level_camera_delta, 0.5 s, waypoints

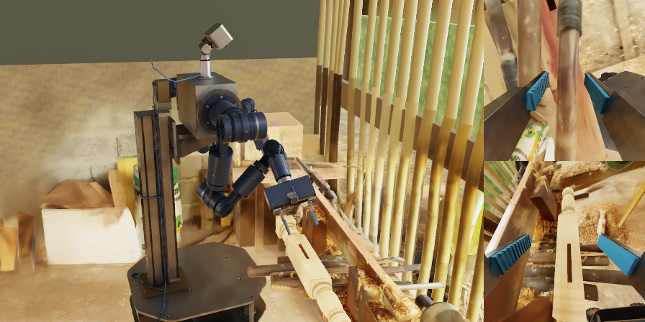R 198 710 1320, 30 65 -70, -95 24 -18, 91. L 139 794 2200, 35 94 -7, -19 0 -98, 48. Base. Head -6 52. Camera 914, 0 34 94, 100 0 0

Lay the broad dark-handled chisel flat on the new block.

R500500500500500500499 L534428493499500491510 B500500500 E500499
